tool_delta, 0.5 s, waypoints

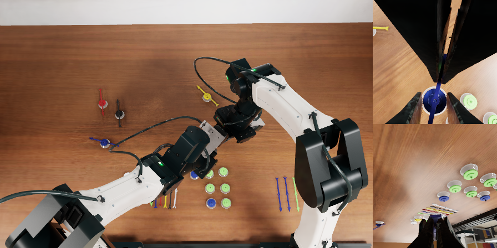R 86 802 281, -38 88 -28, 52 -5 -85, 3. L 57 809 262, 51 72 48, 70 -2 -72, 24. Camera 897, -1 92 38, 100 1 0

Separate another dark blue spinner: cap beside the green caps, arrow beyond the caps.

R494499492496502483497 L495504501497499505476
